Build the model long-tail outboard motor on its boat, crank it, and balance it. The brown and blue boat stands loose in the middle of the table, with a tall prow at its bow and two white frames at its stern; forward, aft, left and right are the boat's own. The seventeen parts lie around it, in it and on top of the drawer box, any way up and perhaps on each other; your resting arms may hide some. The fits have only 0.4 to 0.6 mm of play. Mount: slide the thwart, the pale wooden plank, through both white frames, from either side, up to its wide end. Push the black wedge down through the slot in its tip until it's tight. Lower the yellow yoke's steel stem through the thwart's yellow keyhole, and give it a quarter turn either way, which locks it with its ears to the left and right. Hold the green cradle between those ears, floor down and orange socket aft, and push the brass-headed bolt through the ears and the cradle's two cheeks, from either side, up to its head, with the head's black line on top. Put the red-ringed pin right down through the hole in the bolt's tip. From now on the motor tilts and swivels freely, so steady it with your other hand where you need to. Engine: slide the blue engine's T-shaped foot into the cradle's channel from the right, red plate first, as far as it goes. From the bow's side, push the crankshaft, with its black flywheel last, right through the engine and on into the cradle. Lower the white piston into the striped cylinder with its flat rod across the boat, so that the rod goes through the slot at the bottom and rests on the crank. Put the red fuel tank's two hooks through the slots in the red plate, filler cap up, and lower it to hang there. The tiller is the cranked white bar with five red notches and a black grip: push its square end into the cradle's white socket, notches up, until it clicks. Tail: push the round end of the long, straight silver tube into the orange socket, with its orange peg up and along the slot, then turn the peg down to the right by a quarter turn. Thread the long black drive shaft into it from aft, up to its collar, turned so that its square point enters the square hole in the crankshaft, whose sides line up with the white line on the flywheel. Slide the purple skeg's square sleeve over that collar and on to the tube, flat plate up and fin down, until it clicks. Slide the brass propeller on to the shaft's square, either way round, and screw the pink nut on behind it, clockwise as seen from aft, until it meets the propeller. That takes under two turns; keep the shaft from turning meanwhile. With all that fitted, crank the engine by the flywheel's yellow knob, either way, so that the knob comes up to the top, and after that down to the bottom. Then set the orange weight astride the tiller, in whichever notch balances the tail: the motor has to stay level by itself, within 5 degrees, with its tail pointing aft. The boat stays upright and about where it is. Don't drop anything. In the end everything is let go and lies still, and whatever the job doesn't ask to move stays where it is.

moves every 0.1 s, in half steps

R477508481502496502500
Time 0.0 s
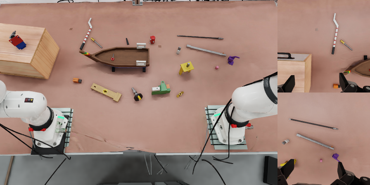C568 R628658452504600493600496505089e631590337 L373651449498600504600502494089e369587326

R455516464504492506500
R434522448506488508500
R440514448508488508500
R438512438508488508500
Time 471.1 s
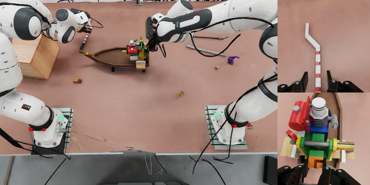C568 R511715411454589501500499600029e608594339 L402746472506588548597507475042e383612364

hold
hold
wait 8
L504512506
L504522512
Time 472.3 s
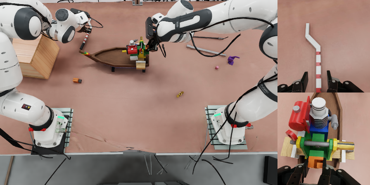C568 R511715411454589501500499600029e608594339 L402746472506588548597507475042e383612365

L503528516
L503534520
L503534522
L503532522
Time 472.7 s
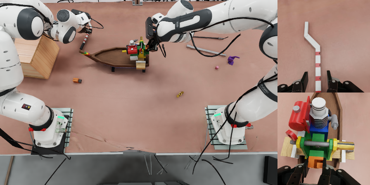C568 R511715411454589501500499600029e608594339 L402749473506588547597507475042e384614367

L503530520
L503524518
L503522516
L503522516
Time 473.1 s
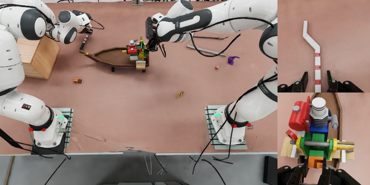C568 R511715411454589501500499600029e608594339 L402752475506588547597507475042e384617369

L503518516
L504516512
L502512510
L502508508
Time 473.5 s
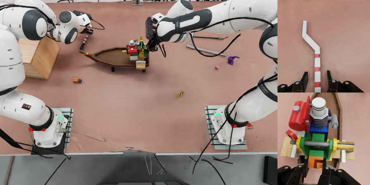C568 R511715411454589501500499600029e608594339 L402754476506588547596507475042e384619370

L502506508
L502506506
L502506506
L502506504
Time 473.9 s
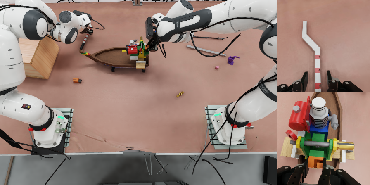C568 R511715411454589501500499600029e608594339 L402754476506588547596507475042e384619370

L502504502
hold
hold
hold
hold
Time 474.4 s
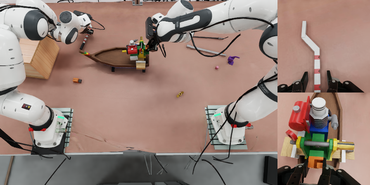C568 R511715411454589501500499600029e608594339 L402755477506588548596507475042e384620371

L500498498500500500460
L500498498500500500460
L500498498500500500460
L498498498500500500476
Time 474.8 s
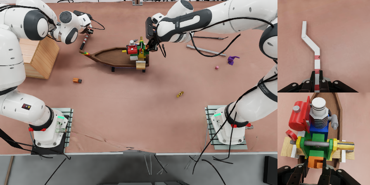C568 R511715411454589501500499600029e608594339 L402755477506588548596507475012e384620371

L498498498500500500488
L498498498500500500488
L498498498500500500488
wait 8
R498504500500500502490 L500490498
R498504500 L500482498
R498504500500500506490 L500464498
R496504500500500508490 L500446496
R496506500500500508490 L496422488494500500490
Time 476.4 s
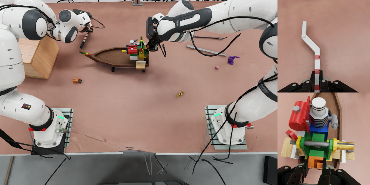C568 R511716411452588500500500600029e608594340 L403751478507587549597507475012e383618369

R496504500502500508490 L489408476490500502490
R498504500502502506490 L487418472488500504490
R498504498 L478418453482502503490
R498504498504502504490 L474424437474504505490
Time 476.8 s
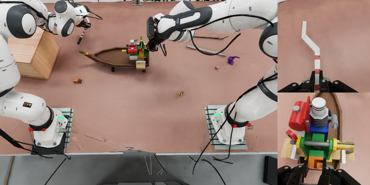C568 R511716411450587499500501600029e608594340 L402741477506589546597506476012e379611365

R498504498504502506490 L471424427468504503490
R498504498 L474436437472504503490
L476434435472504503490
R504502500 L478434429470504501490
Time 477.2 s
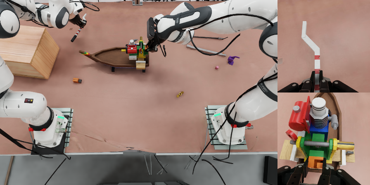C568 R510716411448585500501500600029e608594340 L398730468506595530596502473012e372602356

R504502500502500502490 L483430423468506501490
R504502500 L484440439474506501490
R502502500502500504490 L484438439474506499490
L486436435472506497490
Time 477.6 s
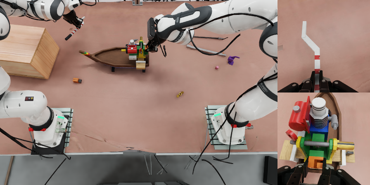C568 R510716411447585501501499600029e608594340 L396722459508598516595497470012e370597349

R502502500500500504490 L488430430468506497490
L490442452476504497490
R502502500 L496438452476506497490
R500504500500502504490 L500438446472506493490
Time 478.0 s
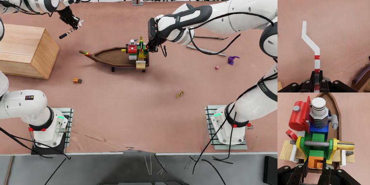C568 R510716411445584501501499600029e609594340 L396714449510599502594491468012e369594343

L502434438468508493490
R500504500500500504490 L502430434466510489490
R500504500500500504490 L506428432466510487490
L506434438468510487490
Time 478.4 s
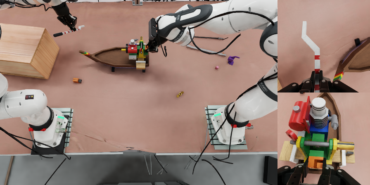C568 R510716411444583501501499600029e609594341 L397706438516597483592479466012e369592340

L512438436469510485490
L516440433467512483490
L516450445471510485490
L520452443469510481490
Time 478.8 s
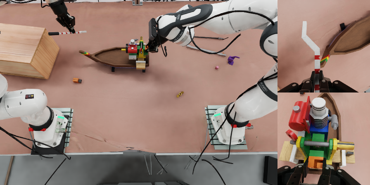C568 R510716411443582501501499600029e609594341 L400699427522592466587466466012e369592340

L526454439467512477490
L520466457475510481490
L523472459473510479490
L532476455469512475490
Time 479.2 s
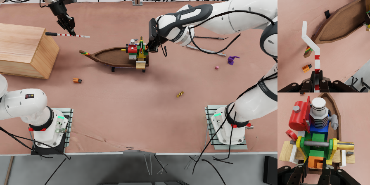C568 R510716411443582501501499600029e609594341 L405693417530583453581452466012e368592340

L542482449463514467490
L546488452461516463490
L547498460461516461490
L549504466463516459490
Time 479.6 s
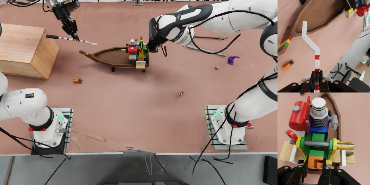C568 R510716411443582501501499600029e609594341 L412692407539567437568432471012e367595345

L551510474463514459490
L553514478465514457490
L555520484466514455490
L554526488468514455490
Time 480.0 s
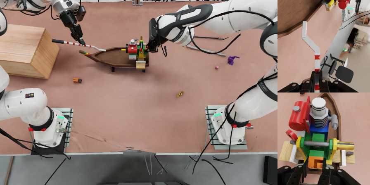C568 R510716411443582501501499600029e609594341 L422694401547546425549415478012e365602355

L554532494468514453490
L554538500468514453490
L554542508470512451490
L554548512470512451490
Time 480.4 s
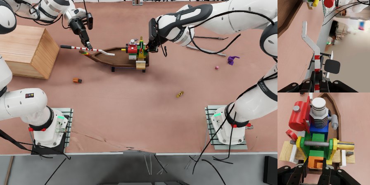C568 R510716411443582501501499600029e609594341 L430699398550526418529405487012e363611366

L549550518472510455490
L545548520475510461490
L537542521481508469490
L527530519485508475490
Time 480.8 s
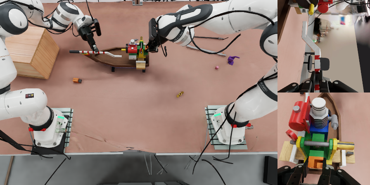C568 R510716411443582501501499600029e609594341 L437706398551506414508400498012e362628377

L521522517490506486490
L517514515494506492490
L516512511496504498490
L514510508
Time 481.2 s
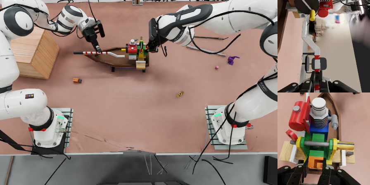C568 R510716411443582501501499600029e609594341 L441709399550500413501400501012e363635381

L514510506
L514514506496504500490
L516516507
L512516506
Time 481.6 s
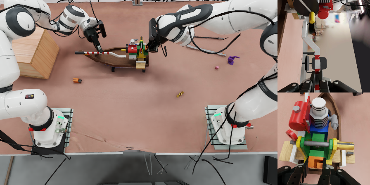C568 R510716411443582501501499600029e609594341 L443709399549500413500400500012e364636381

L506514506
L502512508
L500510508
L500510508
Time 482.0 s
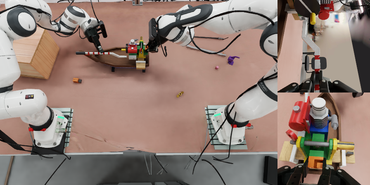C568 R510716411443582501501499600029e609594341 L444710399549499413499400501012e365637382

L500510506
L500508506
L498506502
L498504500
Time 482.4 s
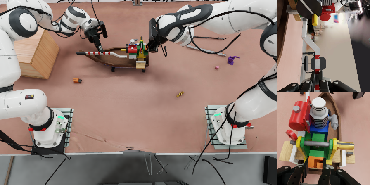C568 R510716411443582501501499600029e609594341 L444711400549498413499400502012e365639382

hold
hold
L496498498
L496500498
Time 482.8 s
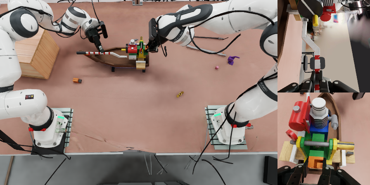C568 R510716411443582501501499600029e609594341 L445711400549497413500400503012e365640383

L496500498
L496500498
L496500498
L496500498
L496500498
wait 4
L502498498
L504498496
L508500496
L510500494
L512500494
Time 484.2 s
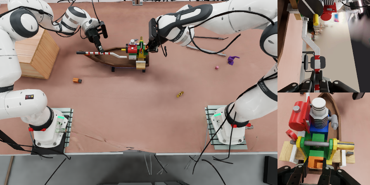C568 R510716411443582501501499600029e609594341 L444711400548498412501400503012e365640383

L514502494
L514500496
L514500498
L514500498
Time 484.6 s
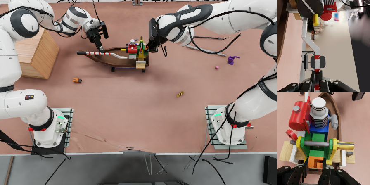C568 R510716411443582501501499600029e609594341 L445711399547498412500400503012e366640383

L514502500
L512502500
L512502500
L512502502
L512502502
L512502502
L510500500
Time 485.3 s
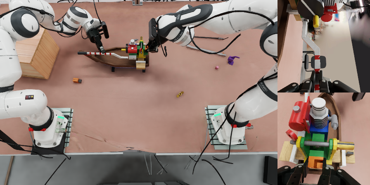C568 R510716411443582501501499600029e609594341 L446711399548499412501400502012e366640383

L506500500
L504498500
hold
hold
hold
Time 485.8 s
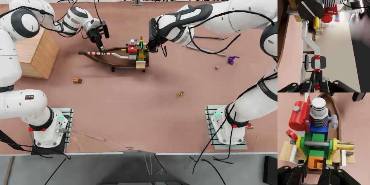C568 R510716411443582501501499600029e609594341 L447711400548499412501400502012e366640383

hold
L500498500
hold
L500500500
L502500500
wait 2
L502500500
hold
L504500500
L504500500
L506500500
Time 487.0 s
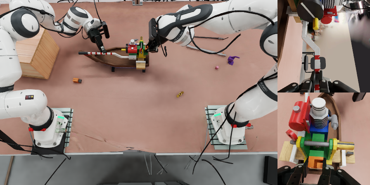C568 R510716411443582501501499600029e609594341 L448711400549498413501400502012e366640383

L506500500
L506500500
L504500500
L504500500
L504500500
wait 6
L500500500
L504500500
L508500500
L512500500
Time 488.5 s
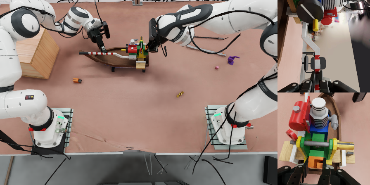C568 R510716411443582501501499600029e609594341 L449711399549498413501400502012e367640383

L516502501
L518502501
L518502501
L520502501
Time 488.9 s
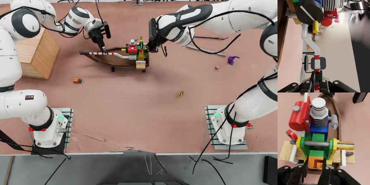C568 R510716411443582501501499600029e609594341 L450711399549499413501400502012e367640383

L524502501
L528502501
L526502501
L522504503
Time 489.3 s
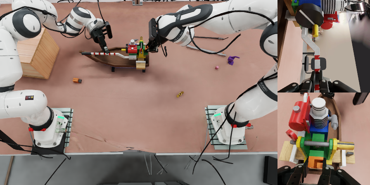C568 R510716411443582501501499600029e609594341 L453711399549499413501400502012e368640383

L518504503
L516504505
L516504503
L516504503
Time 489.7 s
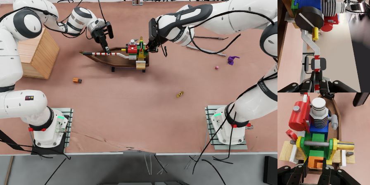C568 R510716411443582501501499600029e609594341 L455711399549499413501400502012e369640383

L514504502
L514504504
L514502504
L512502504
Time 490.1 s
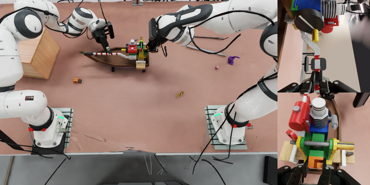C568 R510716411443582501501499600029e609594341 L456711399549499413501400502012e370641383

L512504504
L512504504
L512504504
L512504504
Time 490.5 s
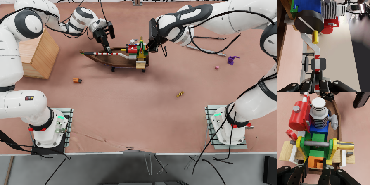C568 R510716411443582501501499600029e609594341 L457711399549499413501400502012e370641383

L512504504
L512502504
L510502504
L504502504
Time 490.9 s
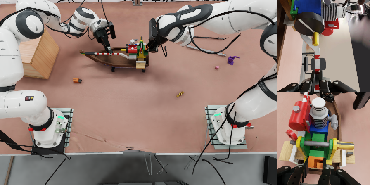C568 R510716411443582501501499600029e609594341 L458711399548498413501400502012e371642383

L504502504
L504502504
L504502504
L504502504
L504502502
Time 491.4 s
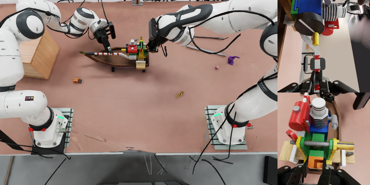C568 R510716411443582501501499600029e609594341 L458711399548498412501400503012e371642383

L504502502
L504502502
L504502502
L504502502
L504502502
L504502502
R500502500500502502514 L502502500
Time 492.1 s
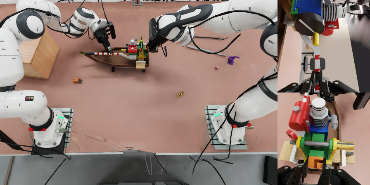C568 R510716411443582501501499600029e609594341 L458711399548498412501400503012e371642384

R500502500500502502514 L500500500
R500502500500502500514
R498500500500502500509
R488484510
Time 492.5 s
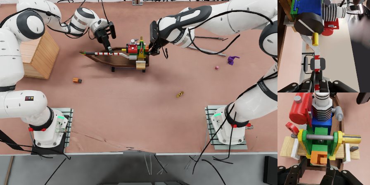C568 R512720409444583500501501600043e609595342 L458711399548498412500400503012e371643384

R484474511
R484474511
R486478508
R492484504
